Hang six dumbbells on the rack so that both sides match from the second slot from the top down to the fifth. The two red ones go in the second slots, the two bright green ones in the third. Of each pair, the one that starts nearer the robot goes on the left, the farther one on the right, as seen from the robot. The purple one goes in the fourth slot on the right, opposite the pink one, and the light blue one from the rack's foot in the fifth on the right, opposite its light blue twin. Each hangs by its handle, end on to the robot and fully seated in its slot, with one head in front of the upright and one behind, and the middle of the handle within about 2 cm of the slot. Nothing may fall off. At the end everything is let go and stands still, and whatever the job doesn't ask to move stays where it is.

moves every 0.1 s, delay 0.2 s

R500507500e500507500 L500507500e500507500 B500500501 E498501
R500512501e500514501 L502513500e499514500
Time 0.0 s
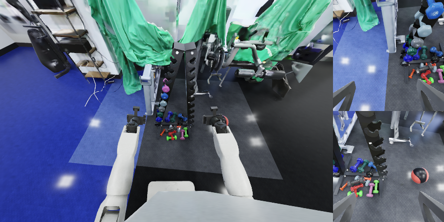C555 R587679363508559580599486500089e578652211 L443680364492559580599515499089e450652211 E500555

R500518501e500520501 L502519500e499520500
R500521501e500522501 L501522500e500522500
R500522501e500523501 L501522500e500523500
R500522501e500523501 L502522500e499523500
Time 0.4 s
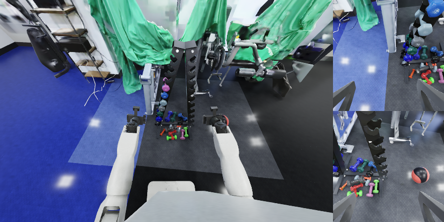C555 R589680364508559580599486500089e581653212 L445681364492559580599515499089e453653212 E500555

R500522500e500523500 L502522500e499523500
R500522500e500523500 L502523500e500523500
R500523500e500523500 L502523500e500523500
R500523500e500523500 L502522500e499523500
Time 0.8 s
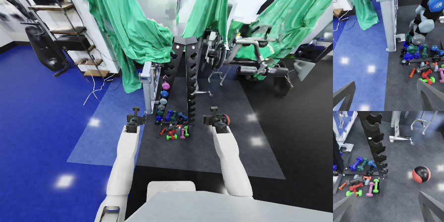C555 R587680365508559580599486500089e578653213 L442681366492559580599515499089e450653213 E500555

R500523500e500523500 L501522500e499523500
R500523500e500523500 L501522500e500523500
R500523500e500523500 L502523500e500523500
R500523500e500523500 L502522500e500523500
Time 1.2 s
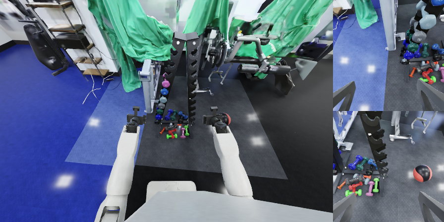C554 R592674368508559581599486500089e584646216 L448675367492559580599515500089e456646215 E500555

R500523500e500523500 L502523500e499523500
R500523500e500523500 L502522500e499523500
R500523500e500523500 L502522500e499523500
R500523500e500523500 L501522500e500523500
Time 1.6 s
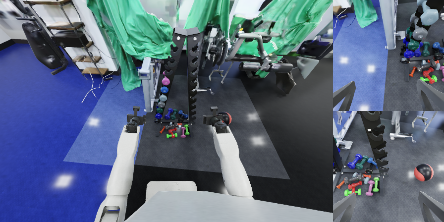C555 R588682364508559581599486500089e579655212 L443683364492559580599515500089e451655212 E500555

R500523500e500523500 L501523500e500523500
R500523500e500523500 L502523500e500523500
R500523500e500523500 L502522500e499523500
R500523500e500523500 L502522500e499523500
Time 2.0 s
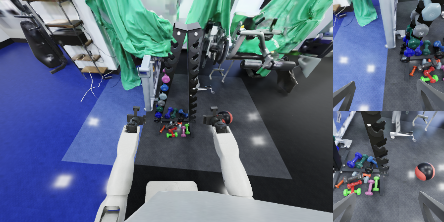C555 R589680363509559580599486499089e580652211 L445680364492559580599515499089e452652212 E500555

R500523500e500523500 L502523500e500523500
R500523500e500523500 L502522500e500523500
R500523500e500523500 L502522500e500523500
R500523500e500523500 L502523500e499523500
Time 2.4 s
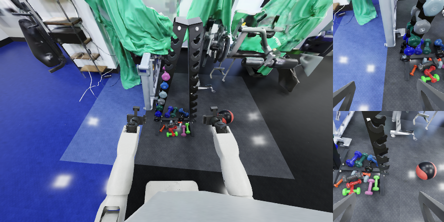C555 R587677367508559580599486500089e579650215 L443678367492559580599515499089e451650215 E500555

R500523500e500523500 L502523500e499523500
R500523500e500523500 L501522500e500523500
R500523500e500523500 L501522500e500523500
R500523500e500523500 L502522500e499523500
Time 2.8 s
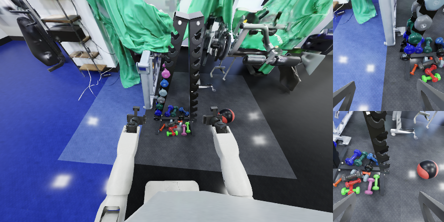C555 R587681365508559581599486500089e580653212 L443681364491559580599515500089e452653212 E500555

R500523500e500523500 L502522500e499523500
R500523500e500523500 L502523500e500523500
R500523500e500523500 L501523500e500523500
R501523500e500523500 L501522500e500523500
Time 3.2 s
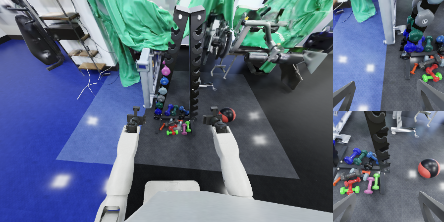C555 R586679364508559580599486500089e577651212 L442680365492559580599515499089e449651212 E500555

R500523500e500523500 L502522500e499523500
R500523500e500523500 L502523500e499522500
R501523500e500523500 L502523500e499522500
R500522500e500523500 L501522500e500523500
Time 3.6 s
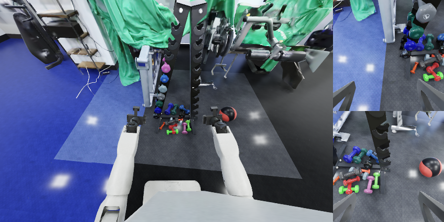C555 R584682363509559580599486499089e574655210 L439683364492559580599515499089e446655211 E500555

R500522500e500523500 L501522500e500523500
R500523500e500523500 L502522500e500523500
R500523500e500523500 L502522500e499523500
R500523500e500523500 L502522500e499523500
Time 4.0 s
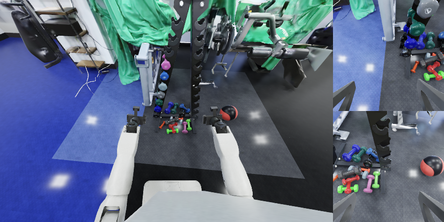C555 R591680365509559580599486499089e581652212 L446680366492559580599515499089e453652213 E500555

R500523500e500523500 L501523500e499523500
R500523500e500523500 L501523500e500523500
R501523500e500523500 L502523500e500523500
R500523500e500523500 L502522500e500523500
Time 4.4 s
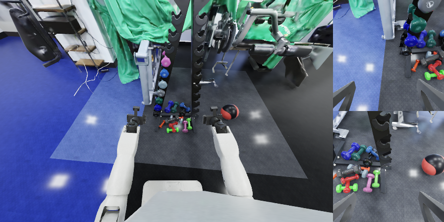C555 R588680365508559581599486500089e580652212 L444681364492559580599515500089e452652212 E500555

R500523500e500523500 L502522500e499523500
R500523500e500523500 L502522500e499523500
R500523500e500523500 L502523500e499523500
R500523500e500523500 L502523500e500523500
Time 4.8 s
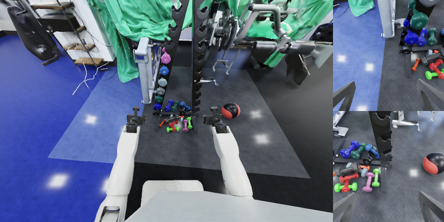C555 R588681364509559580599486499089e577653211 L443681365493559580599515498089e449653213 E500555

R500523500e500523500 L501522500e500523500
R500523500e500523500 L501522500e500523500
R500523500e500523500 L502522500e499522500
R500523500e500523500 L502522500e499522500
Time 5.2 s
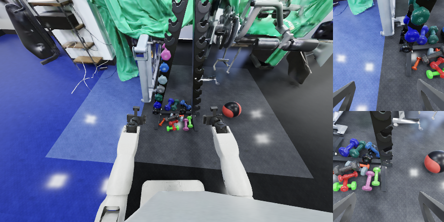C555 R589680364509559580599486499089e579653212 L445681366493559580599515498089e451653213 E500555

R500523500e500523500 L502522500e500523500
R500517500e500517500 L501517500e500517500
R500511500e500511500 L502511500e500511500
R500506500e500506500 L502506500e499506500
